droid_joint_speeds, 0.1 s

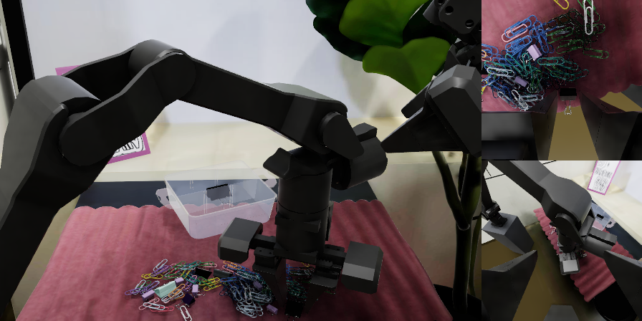R joints -8 45 67 -64 -7 -6, 136 -138 272, 42 61 -67, 82 -57 0, 86. L joints -13 126 100 -64 0 -34, 195 -60 15, -1 1 -100, -46 -89 -1, 27. Camera -287 76 462, 88 -12 -45, -14 -99 0

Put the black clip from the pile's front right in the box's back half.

[0.00, 0.00, 0.00, 0.00, 0.00, 0.00, 0.00, 0.01, 0.02, -0.02, 0.03, 0.01, 0.02, 0.89]
